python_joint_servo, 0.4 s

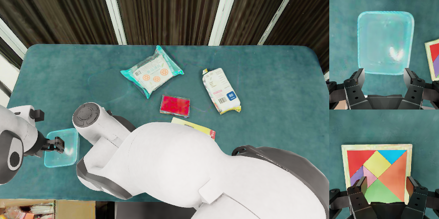R joints 34 33 14 -115 -15 147 -17, 395 203 39, 1 0 -100, 51 -86 0, 61. L joints -4 -13 29 -160 12 148 -46, 345 397 132, 0 0 -100, 26 -97 0, 61. Camera 203 -8 849, 41 4 -91, 8 -100 -1
right.servo_j([0.600, 0.578, 0.247, -2.012, -0.255, 2.560, -0.291])
right.gripper.move(0.061)
left.servo_j([-0.070, -0.224, 0.512, -2.796, 0.212, 2.589, -0.798])
left.gripper.move(0.061)

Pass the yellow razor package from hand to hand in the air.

right.servo_j([0.567, 0.492, 0.282, -2.031, -0.217, 2.488, -0.324])
